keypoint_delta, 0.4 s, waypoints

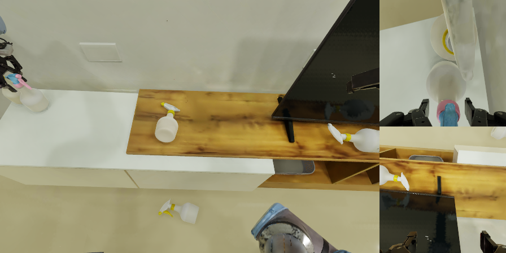R 409 328 313, 1 87 49, -100 3 -3, 88. L -679 613 569, 27 96 -8, 27 1 96, 55. Camera 1187, 2 85 53, 100 -2 0

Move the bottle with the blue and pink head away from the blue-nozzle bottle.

L501500500487501462509501538
